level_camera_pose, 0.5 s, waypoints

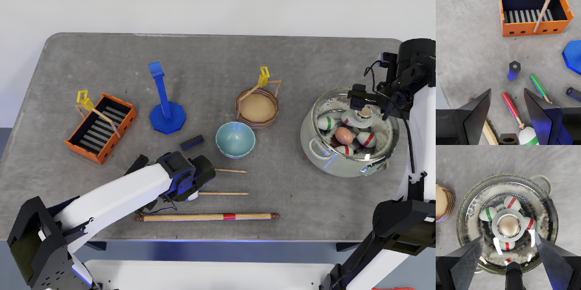R 391 622 418, 8 94 34, 98 0 -22, 72. L -166 738 267, -52 78 35, 52 -4 85, 47. Camera 852, 2 89 45, 100 -2 0
R598655355508594534598500478072 L459684317448578535552496585047

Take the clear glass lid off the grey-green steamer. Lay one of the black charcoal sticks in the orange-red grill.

R598656355508594534598500479072 L461694320425548546552499585046
